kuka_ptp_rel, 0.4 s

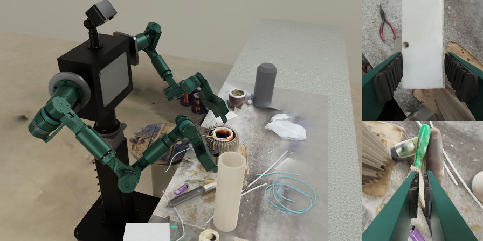R joints -45 78 68 -90 25 98 11, 560 -142 120, 42 24 -88, 50 -87 0, 7. L joints 26 110 -60 -61 10 127 -95, 494 206 143, 30 35 -89, 82 -58 4, 50. Camera 787 -1179 1086, -28 77 -56, 94 34 0

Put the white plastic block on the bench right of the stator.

R: PTP_REL {A1 1.56, A2 6.43, A3 1.09, A4 9.68, A5 -9.38, A6 -7.79, A7 8.61}
R: GRIP(40.0)
L: PTP_REL {A1 7.39, A2 -3.66, A3 9.72, A4 -25.18, A5 -3.79, A6 2.15, A7 8.44}
L: GRIP(8.4)
